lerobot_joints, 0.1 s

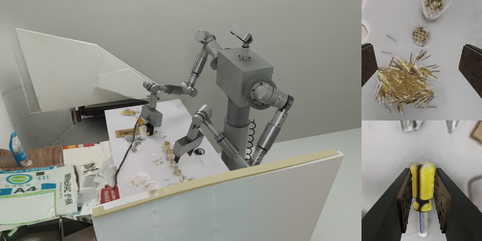R joints 126 -111 -82 -86 2 104 -4, 467 -178 20, 17 6 -98, 38 -93 0, 19. L joints 58 96 -82 -114 -39 114 19, 406 257 154, 11 -32 -94, -94 -34 1, 78. Camera 858 1476 1267, -28 -78 -56, -94 34 0
{"right_j1.pos": 126.2, "right_j2.pos": -111.2, "right_j3.pos": -81.7, "right_j4.pos": -86.4, "right_j5.pos": 2.1, "right_j6.pos": 104.5, "right_j7.pos": -4.2, "right_grip.pos": 24, "left_j1.pos": 57.7, "left_j2.pos": 95.9, "left_j3.pos": -81.6, "left_j4.pos": -114.2, "left_j5.pos": -39.3, "left_j6.pos": 114.3, "left_j7.pos": 18.7, "left_grip.pos": 100}

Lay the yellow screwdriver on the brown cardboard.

{"right_j1.pos": 126.2, "right_j2.pos": -111.2, "right_j3.pos": -81.9, "right_j4.pos": -86.4, "right_j5.pos": 2.0, "right_j6.pos": 104.5, "right_j7.pos": -4.2, "right_grip.pos": 16, "left_j1.pos": 57.7, "left_j2.pos": 95.9, "left_j3.pos": -81.6, "left_j4.pos": -114.2, "left_j5.pos": -39.3, "left_j6.pos": 114.3, "left_j7.pos": 18.7, "left_grip.pos": 100}
